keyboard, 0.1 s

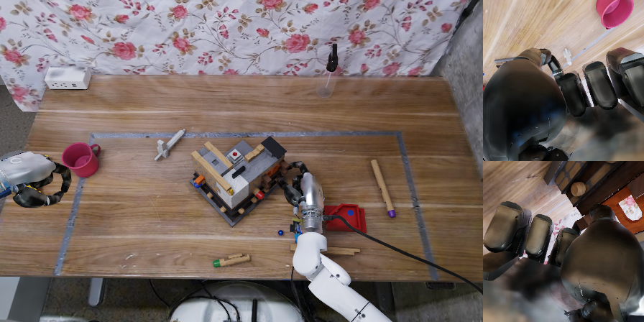R 122 956 500, -66 31 68, -72 0 -70, 20, tips 2 -156 237, 4 -184 238, 9 -150 145, 31 -152 139, 49 -153 126. L -402 769 347, 26 97 -3, 9 0 100, 0, tips -25 169 216, -27 176 217, -17 159 128, 3 163 122, 21 171 111. Camera 1041, 0 87 49, 100 0 0

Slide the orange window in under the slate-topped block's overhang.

R> d1 r1 s1 z3
